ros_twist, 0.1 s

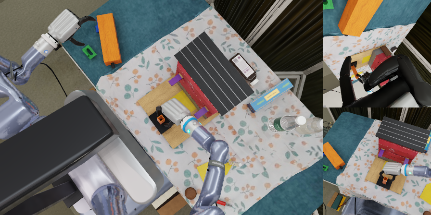R 317 6 100, -70 6 -71, 9 100 -1, 37, tips -36 65 130, -37 123 136, -33 84 80, -50 84 71, -68 90 65. L 298 456 209, 56 -55 -62, 82 24 52, 99, tips 45 33 128, 48 147 139, 39 83 80, 54 85 69, 70 91 59. Camera 247 -77 1108, 10 12 -99, 78 -62 0

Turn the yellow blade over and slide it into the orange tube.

right_twist: {linear: {x: 0.002, y: -0.018, z: 0.151}, angular: {x: -0.01, y: -0.01, z: -0.10}}
right_gripper: {position: 0.044}
right_thumb: {thumb_x: 0.000, thumb_y: 0.000, thumb_z: 0.000}
right_index: {index_x: 0.000, index_y: 0.000, index_z: 0.000}
right_middle: {middle_x: 0.000, middle_y: 0.000, middle_z: 0.000}
right_ring: {ring_x: 0.000, ring_y: 0.000, ring_z: 0.000}
right_little: {little_x: 0.000, little_y: 0.000, little_z: 0.000}
left_twist: {linear: {x: 0.000, y: 0.000, z: 0.000}, angular: {x: 0.00, y: 0.00, z: 0.00}}
left_gripper: {position: 0.099}
left_thumb: {thumb_x: 0.000, thumb_y: 0.000, thumb_z: 0.000}
left_index: {index_x: 0.000, index_y: 0.000, index_z: 0.000}
left_middle: {middle_x: 0.000, middle_y: 0.000, middle_z: 0.000}
left_ring: {ring_x: 0.000, ring_y: 0.000, ring_z: 0.000}
left_little: {little_x: 0.000, little_y: 0.000, little_z: 0.000}
